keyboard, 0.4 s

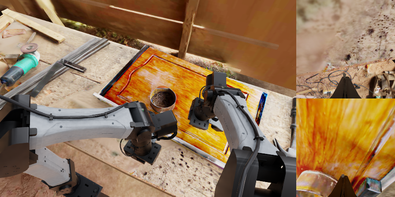R 167 600 321, -20 94 27, -31 20 -93, 0. L -13 607 164, 5 99 -15, 87 -12 -47, 0. Camera 691, 0 82 57, 100 0 0

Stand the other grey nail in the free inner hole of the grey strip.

R> a5 r7 s8 i8 q11 l9 x1 L> a7 r7 w32 i9 e8 l11 x1
